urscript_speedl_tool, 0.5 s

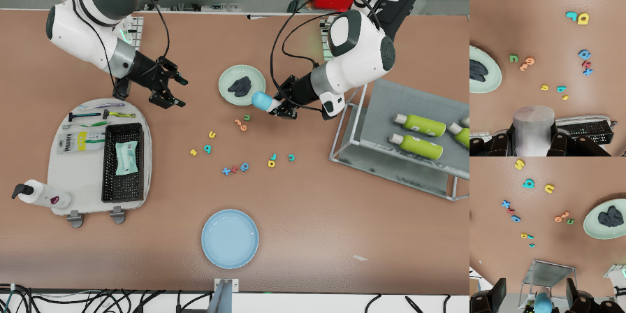R -145 725 446, 69 72 -6, 5 4 100, 74. L 125 776 432, -58 81 7, -12 0 -99, 38. Camera 1035, 1 95 33, 100 -1 0

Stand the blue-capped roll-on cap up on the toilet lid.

speedl(in_tool([-0.113, -0.021, 0.008, -0.03, -0.06, -0.02]), a=5) # right
rq_move(44) # right
speedl(in_tool([-0.093, 0.029, 0.069, -0.07, -0.18, -0.10]), a=5) # left
rq_move(255) # left
